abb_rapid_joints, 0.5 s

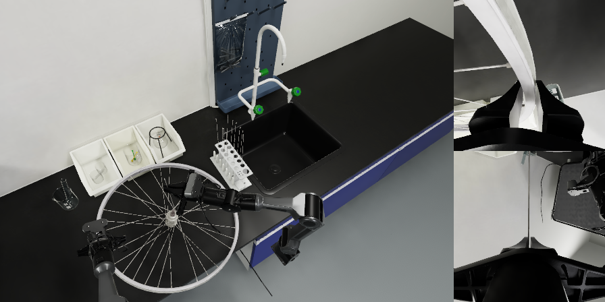R joints 46 81 -62 1 -14 -4, 312 17 359, 71 70 4, -69 71 -9, 3. L joints -5 87 -58 15 35 -6, 377 304 133, 61 7 -79, 13 97 19, 14. Camera -236 142 1235, 51 -34 -79, -56 -83 0
T_ROB_R: MoveAbsJ [45.6,80.8,-61.6,1.3,-14.2,-4.4], vmax, fine, tool0;
T_ROB_R: g_MoveTo 3.1;
T_ROB_L: MoveAbsJ [-5.2,87.2,-57.9,15.2,35.5,-6.1], vmax, fine, tool0;
T_ROB_L: g_MoveTo 14.4;

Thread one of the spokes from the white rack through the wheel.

T_ROB_R: MoveAbsJ [48.2,83.7,-65.1,1.3,-15.7,-4.7], vmax, fine, tool0;
T_ROB_R: g_MoveTo 0.0;
T_ROB_L: g_MoveTo 9.1;
